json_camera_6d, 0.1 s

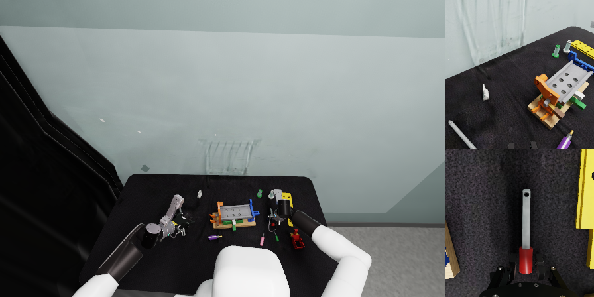R 285 417 1249, -2 51 86, 100 7 -2, 26. L -170 341 1088, 44 -2 90, 81 43 -39, 23. Camera 1197, 3 -70 -71
{"right": {"position": [0.285, 0.417, 1.249], "rotation": [0.074, -0.858, 0.508, 0.997, 0.072, -0.022], "gripper": 0.026}, "left": {"position": [-0.170, 0.341, 1.088], "rotation": [0.377, -0.903, -0.204, 0.814, 0.429, -0.392], "gripper": 0.023}}

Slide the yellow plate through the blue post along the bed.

{"right": {"position": [0.285, 0.417, 1.249], "rotation": [0.073, -0.858, 0.508, 0.997, 0.071, -0.023], "gripper": 0.033}, "left": {"position": [-0.170, 0.341, 1.088], "rotation": [0.377, -0.903, -0.205, 0.814, 0.429, -0.392], "gripper": 0.023}}
